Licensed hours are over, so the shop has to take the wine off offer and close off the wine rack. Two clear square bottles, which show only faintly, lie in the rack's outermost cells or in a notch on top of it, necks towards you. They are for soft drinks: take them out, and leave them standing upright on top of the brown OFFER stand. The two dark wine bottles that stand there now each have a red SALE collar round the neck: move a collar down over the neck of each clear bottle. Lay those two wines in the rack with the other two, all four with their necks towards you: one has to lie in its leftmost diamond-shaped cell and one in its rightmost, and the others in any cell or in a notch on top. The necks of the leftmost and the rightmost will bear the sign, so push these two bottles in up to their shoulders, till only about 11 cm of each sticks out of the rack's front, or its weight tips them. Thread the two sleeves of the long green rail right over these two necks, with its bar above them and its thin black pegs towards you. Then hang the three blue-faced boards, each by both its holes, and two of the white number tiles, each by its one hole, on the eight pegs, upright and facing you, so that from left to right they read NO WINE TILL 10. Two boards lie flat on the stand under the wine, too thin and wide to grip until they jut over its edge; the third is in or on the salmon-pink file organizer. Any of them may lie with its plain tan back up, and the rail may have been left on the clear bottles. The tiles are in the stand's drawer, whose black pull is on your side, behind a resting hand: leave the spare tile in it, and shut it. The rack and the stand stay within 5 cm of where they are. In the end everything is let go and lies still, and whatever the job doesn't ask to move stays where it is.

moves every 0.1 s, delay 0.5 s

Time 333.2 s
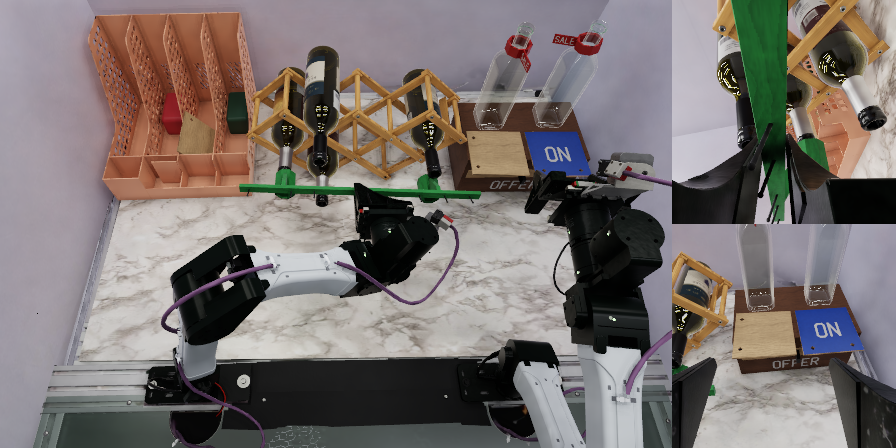C561 R595649359509501600600500491083 L516685375495518598494598482016

L500496502502499493490
L500496502502499493490
L500496502502499493490
L500496502502499493490
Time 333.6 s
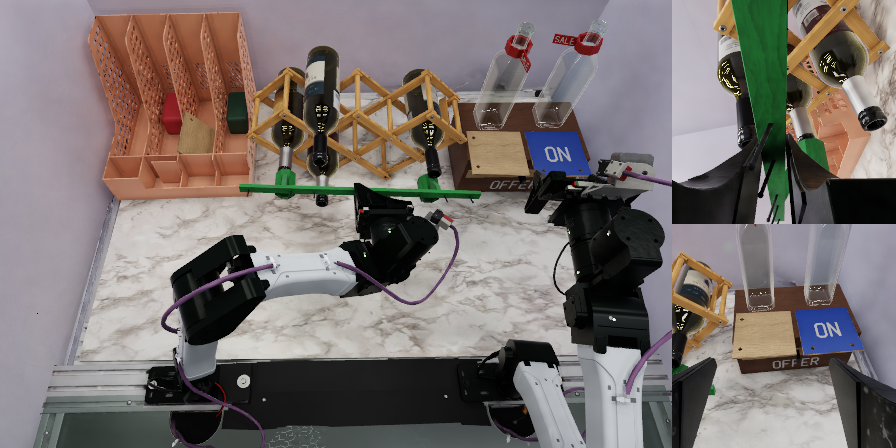C561 R595649359509501600600500491083 L516685376495517598494598483016

L500496502502499493490
L500496502502499493490
L500496502502499494490
L501497501502500495490
L501498500501500496490
L502500499
L502501499
L502501499
L502501499
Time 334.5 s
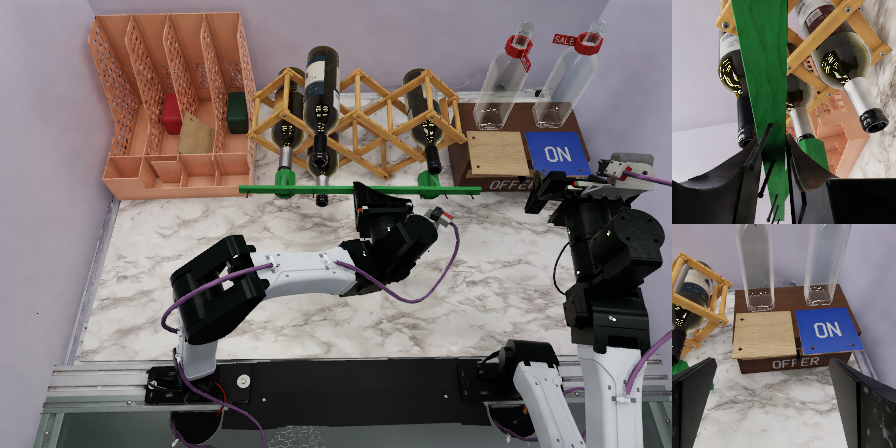C561 R595649359509501600600500491083 L516684376494516599498599484016

L502501499
L504502499500501500490
L504503500
L504505500500501502490
L504507500500501504490
L505509500500501506490
L505511500499501508490
L505513499499502510490
L505513499499502510490
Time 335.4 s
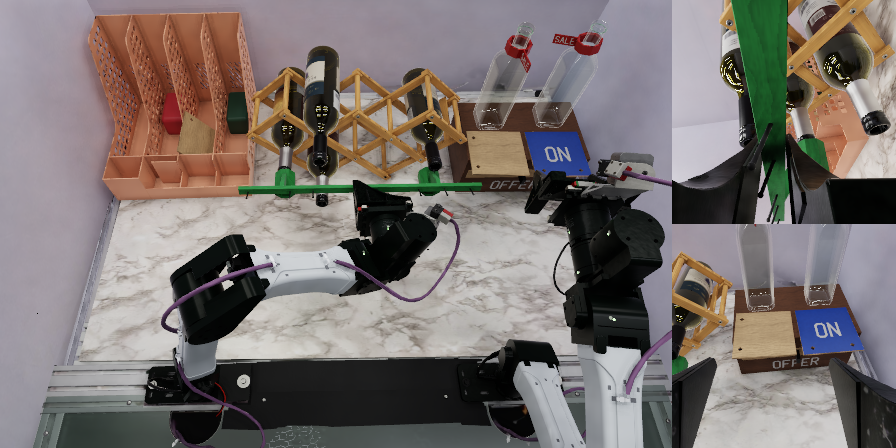C561 R595649359509501600600500491083 L516683376493515599499599485016

L505511494499502509490
L504509490499502507490
L504507485499502506490
L502506482499501505490
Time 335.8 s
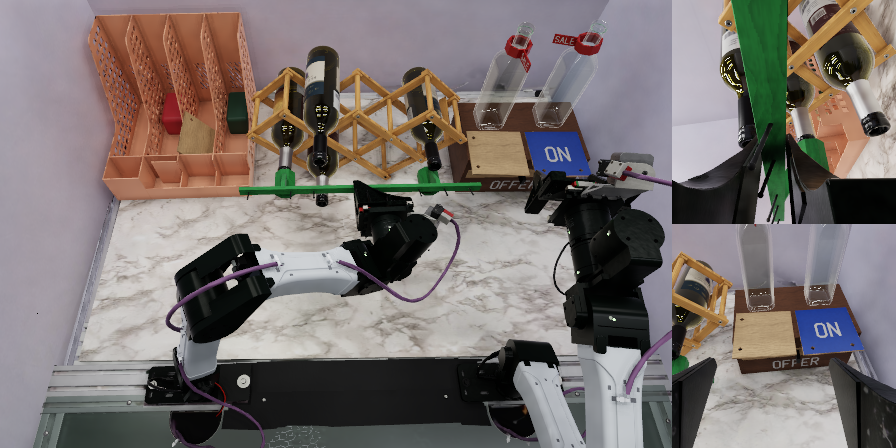C561 R595649359509501600600500491083 L516685377492514599497599486016

L502506475499501505490
L501505470499500504490
L498503468499500505490
L494500468499499506490
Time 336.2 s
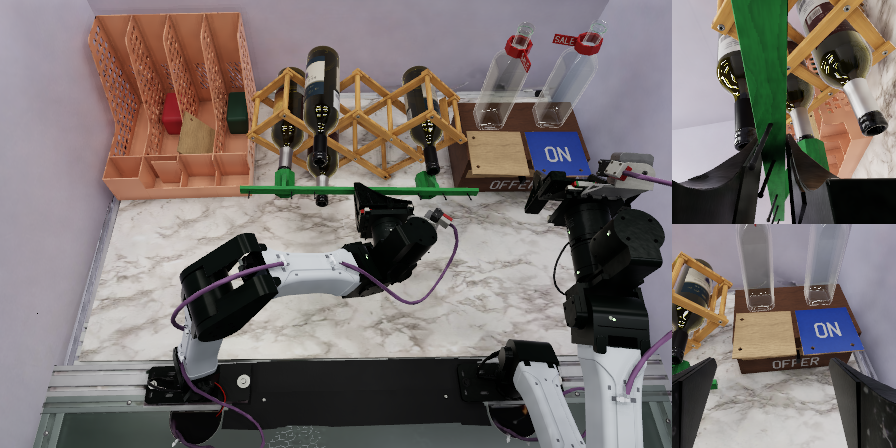C561 R595649359509501600600500491083 L516686377492514599493599486016

L490498475499497508490
L487495481500497509490
L487492487500497509490
L488489490501497509490
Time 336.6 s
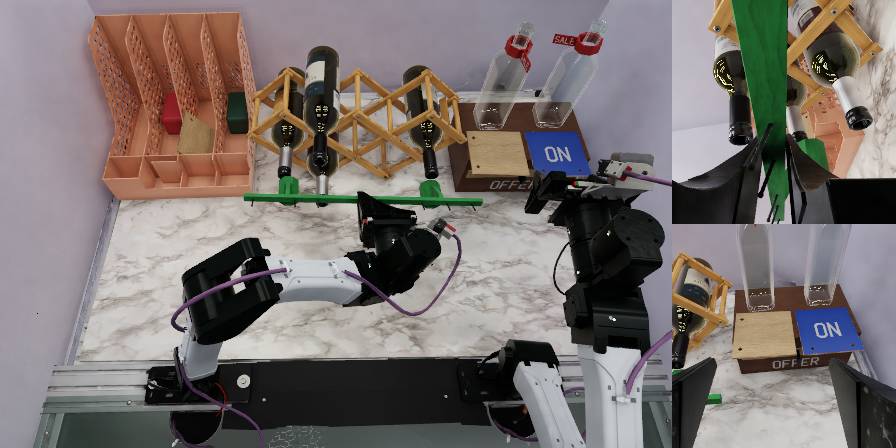C561 R595649359509501600600500491083 L519689371495514599495599486016

L489489491501497509490
L489489491501498508490
L490489491500498508490
L490489491500498508490
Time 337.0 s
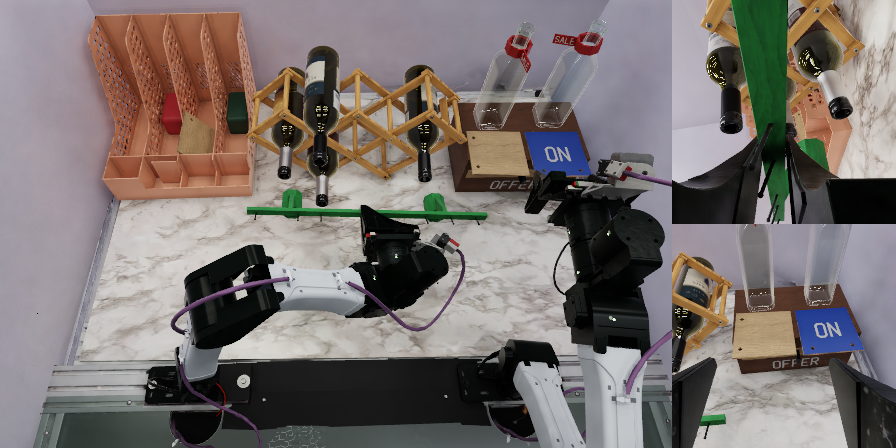C561 R595649359509501600600500491083 L519691367495515599495599485016

L490489491500498508490
L491488491501499508490
L492487491501499508490
L492487492501499508490
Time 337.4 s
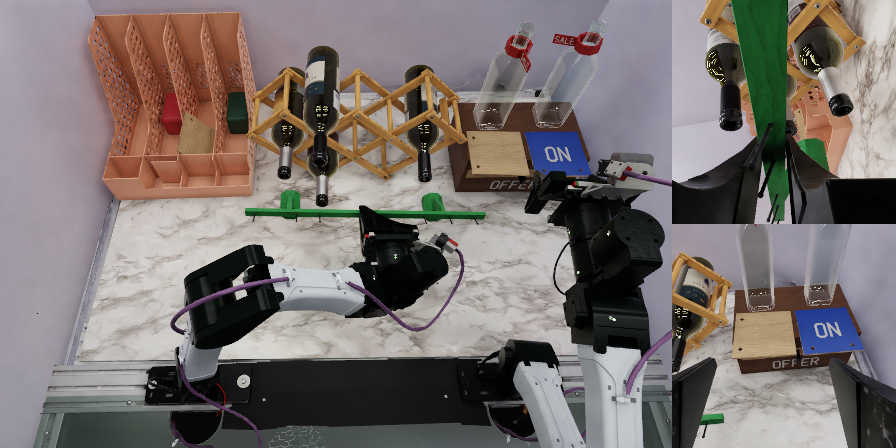C561 R595649359509501600600500491083 L518691367494515599494599484016

L492487492501499508490
L492487492501499508490
L492487492501499508490
L492487492501499508490
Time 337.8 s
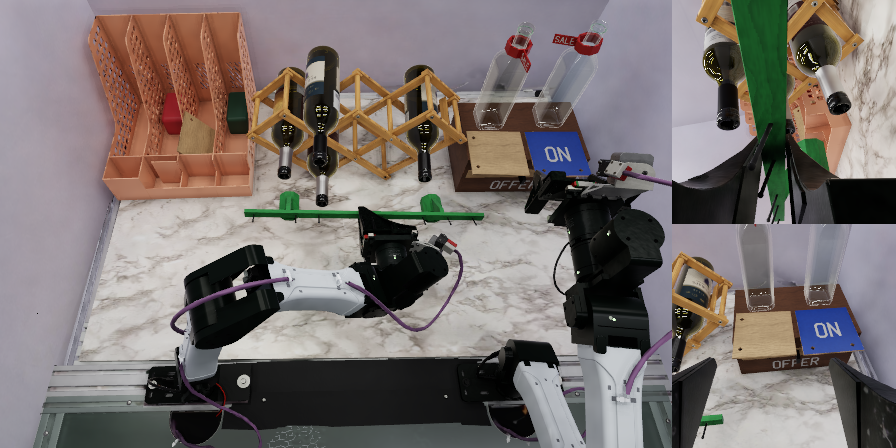C561 R595649359509501600600500491083 L518692367494516599494599484016

L493488492501499507490
L494493494500499507490
L496499497500499506490
L497504499499499506490
L498504499499499504490
L498504499499499504490
L499504500500500503490
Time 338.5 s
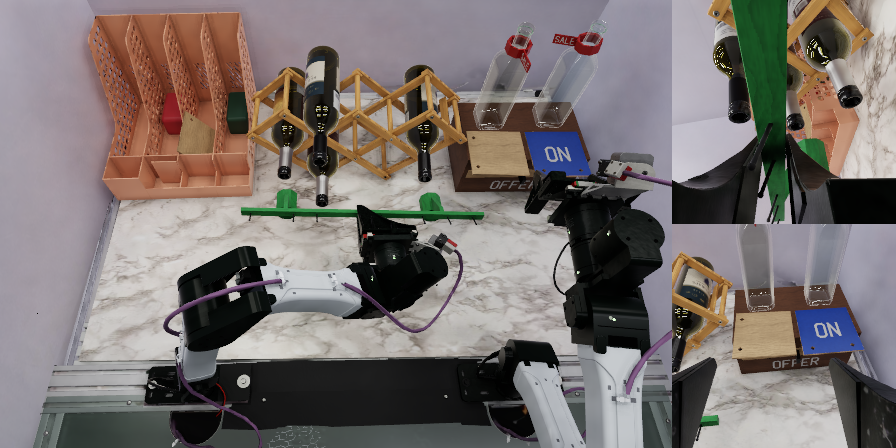C561 R595649359509501600600500491083 L517687365493514599492599486016

L500503500
L500503500
L501502500
hold
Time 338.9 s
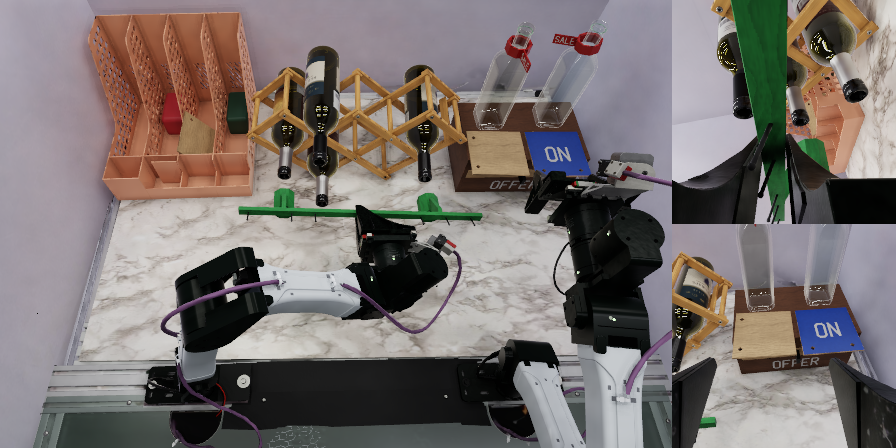C561 R595649359509501600600500491083 L516687364492514599489598485016

L501502500
R497504503502498497500 L497497501
R494508505503496493500 L494493501500500501490
R487517512507492484500 L484480503498502501490
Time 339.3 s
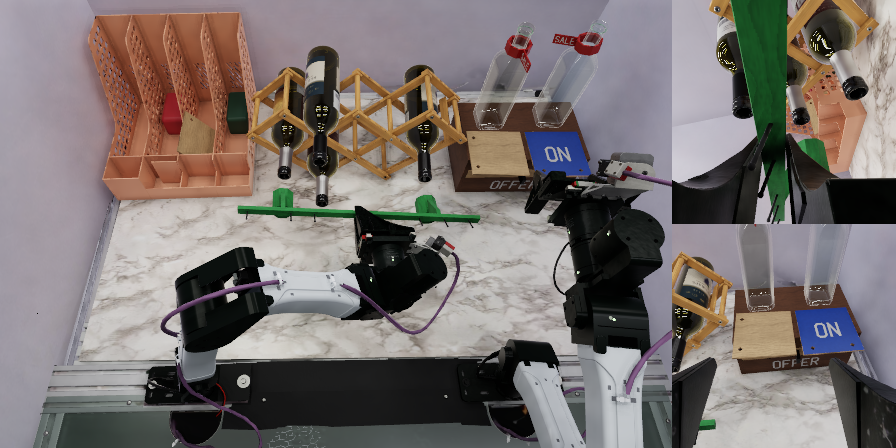C561 R595649359509501600600500491083 L516688364492514599488598485016

R480527518510488476500 L475467504497504500490
R474531522514484468496 L462455502496507499490
R473527524518483464500 L453451503494510500490
R472519523522482462493 L449455504494510499490
R470514523524481461500 L450460505494509498490
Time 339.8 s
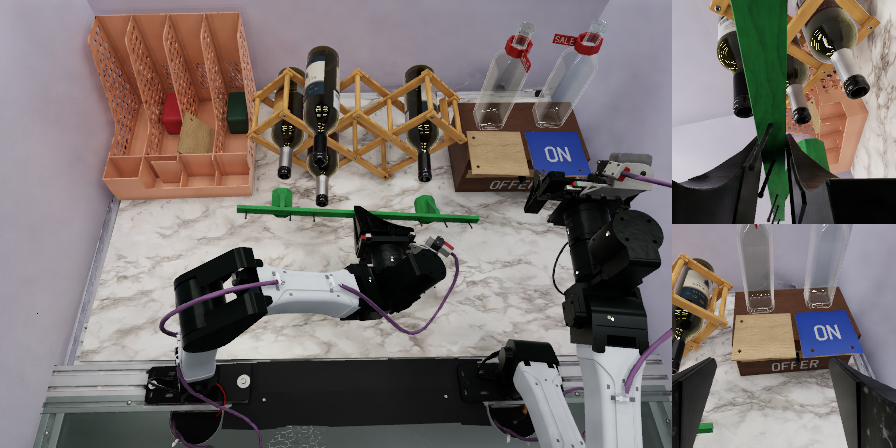C561 R594650361507499600600496493083 L515686364492514599487598485016

R468514523525480460494 L455465509494505495490
R467514522525479460500 L459468512494502492490
R466513520526478460494 L463465517495496487490
R467511518528478460500 L465456521496493479490
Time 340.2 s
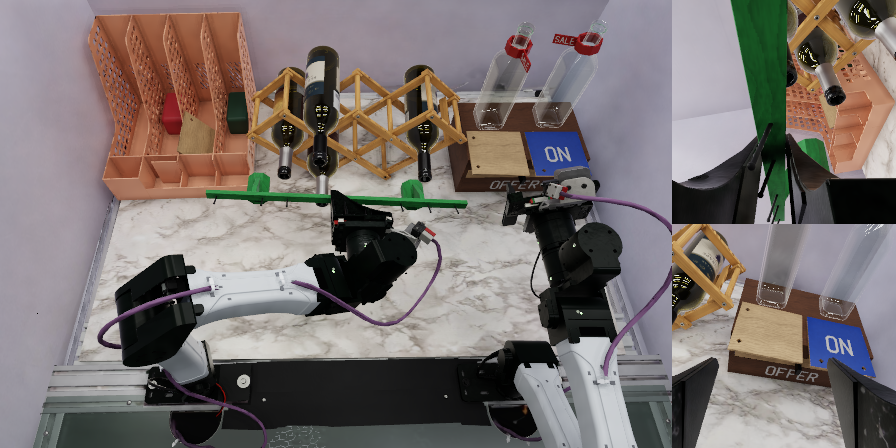C561 R587666368489493599594468508079 L500667364497514599495599486016

R466509516529478460494 L464452519498489473490
R468510514530479460500 L461455515500488471490
R469508512531479461494 L465465508500489473490
R470509513531479461500 L469474505500491476490
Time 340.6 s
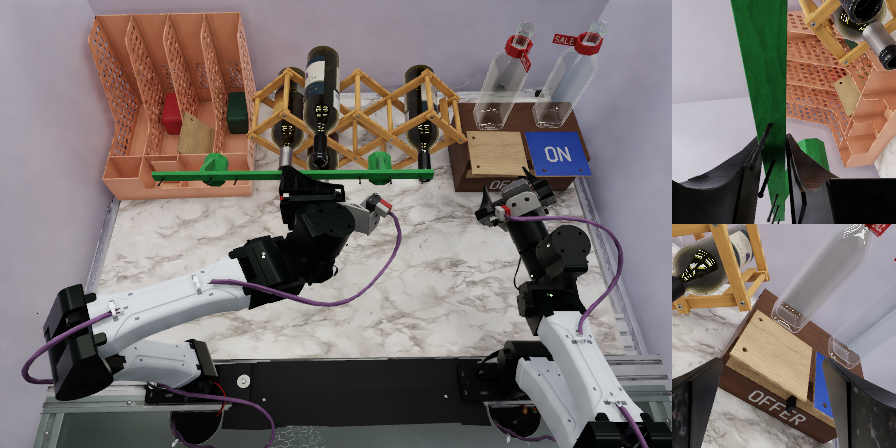C561 R578678378465490593574437521072 L482653366496515599505599485016

R471507516530479462494 L479484503499494481490
R472505517529480464500 L486489503499497485490
R477506513524483469495 L495496502498500490490
R480511509518486474500 L499500502498502493490
